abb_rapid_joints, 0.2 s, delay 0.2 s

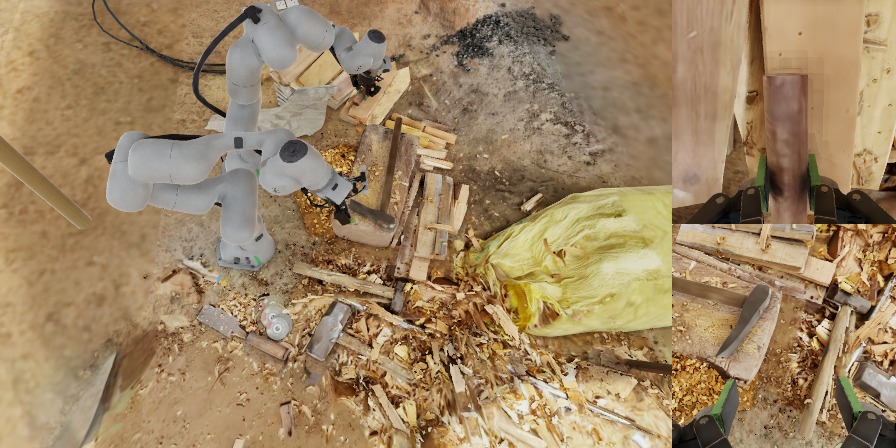R joints -2 -62 -8 -161 -5 125 -7, 346 -245 371, 44 0 -90, 3 -100 1, 88. L joints -9 11 35 -131 4 139 -32, 464 446 124, -7 15 -99, 81 -56 -15, 34. Camera 260 -875 1524, 3 45 -89, 100 -7 0
T_ROB_R: MoveAbsJ [-2.4,-61.9,-8.0,-161.1,-4.6,124.8,-7.0], vmax, fine, tool0;
T_ROB_R: g_MoveTo 87.6;
T_ROB_L: MoveAbsJ [-9.2,11.4,34.9,-130.6,3.7,139.4,-31.7], vmax, fine, tool0;
T_ROB_L: g_MoveTo 33.8;

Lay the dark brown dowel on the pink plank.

T_ROB_L: MoveAbsJ [-9.4,11.8,35.0,-131.3,4.3,140.5,-32.3], vmax, fine, tool0;
T_ROB_L: g_MoveTo 52.2;
